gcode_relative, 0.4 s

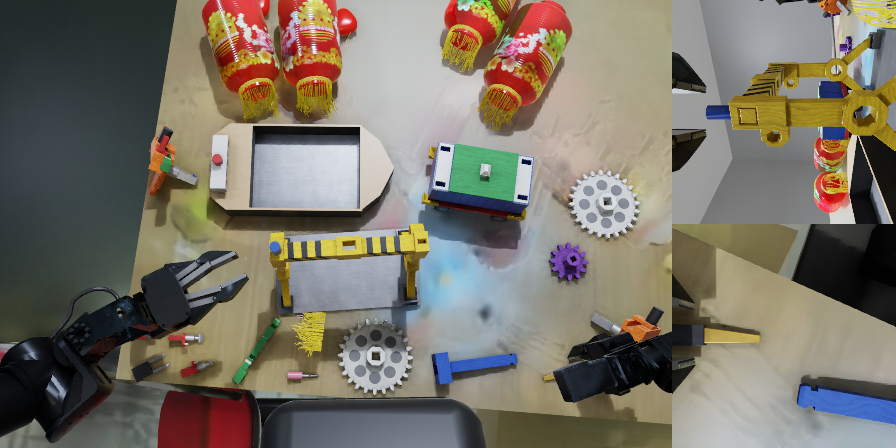R 187 -391 19, -6 18 -98, 95 31 0, 36. L 320 164 225, 44 -90 1, 90 44 1, 29. Camera 155 20 1162, 24 0 -97, 0 -100 0

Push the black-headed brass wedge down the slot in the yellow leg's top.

T1 G91 G1 X-1.0 Y-1.3 Z-0.3 A0.1 B-0.1 C0.2 S0.0
T2 G91 G1 X0.0 Y0.0 Z0.0 A0.0 B0.0 C0.0 S30.2
